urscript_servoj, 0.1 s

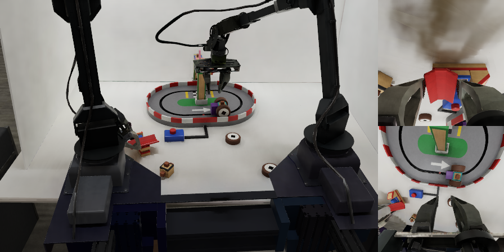R joints 34 19 9 -1 58 28, 359 -44 156, 6 5 -100, 12 -99 -4, 30. L joints 13 7 69 -75 31 -28, 205 224 52, 18 -47 -86, 93 36 0, 43. Camera -723 124 713, 84 -6 -55, -7 -100 0
servoj([0.5879, 0.3336, 0.1522, -0.0191, 1.0102, 0.4942]) # right
rq_move(143) # right
servoj([0.2226, 0.1168, 1.2020, -1.3177, 0.5466, -0.4857]) # left
rq_move(91) # left

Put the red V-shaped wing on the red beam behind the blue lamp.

rq_move(140) # right
servoj([0.2226, 0.1170, 1.2020, -1.3193, 0.5460, -0.4831]) # left
rq_move(248) # left
